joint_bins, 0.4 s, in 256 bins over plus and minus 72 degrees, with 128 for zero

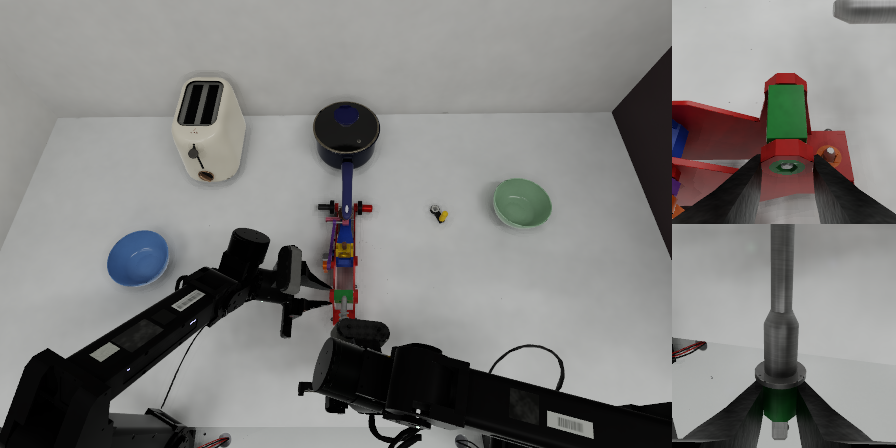R joints 74 82 80 -69 -1 77, 82 -4 160, 1 33 -94, -4 -94 -33, 18. L joints -26 90 48 -10 53 47, 255 24 92, -3 -88 -47, -100 3 0, 26. Camera 56 -1 805, 44 1 -90, 0 -100 -1

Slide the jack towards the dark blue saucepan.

130 126 118 136 128 129 0 128 128 128 128 128 128 0
